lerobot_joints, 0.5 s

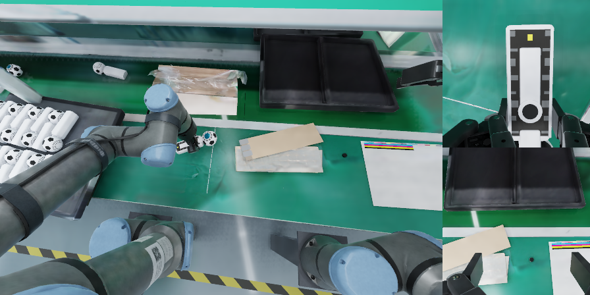R joints -72 -55 -113 -76 81 15, 379 -362 411, 47 -1 -88, 1 -100 1, 88. L joints -87 -83 -140 -45 85 -107, 354 166 68, 5 -9 -99, 95 32 1, 43. Camera 73 -6 758, 36 10 -93, 11 -99 -6
{"right_j1.pos": -71.8, "right_j2.pos": -54.6, "right_j3.pos": -113.0, "right_j4.pos": -75.8, "right_j5.pos": 81.5, "right_j6.pos": 14.8, "right_grip.pos": 100, "left_j1.pos": -86.8, "left_j2.pos": -82.6, "left_j3.pos": -139.9, "left_j4.pos": -45.2, "left_j5.pos": 84.9, "left_j6.pos": -106.6, "left_grip.pos": 49}

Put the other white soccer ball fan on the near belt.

{"right_j1.pos": -71.8, "right_j2.pos": -54.6, "right_j3.pos": -113.0, "right_j4.pos": -75.8, "right_j5.pos": 81.5, "right_j6.pos": 14.8, "right_grip.pos": 100, "left_j1.pos": -53.6, "left_j2.pos": -77.8, "left_j3.pos": -137.0, "left_j4.pos": -61.4, "left_j5.pos": 65.4, "left_j6.pos": -42.5, "left_grip.pos": 4}
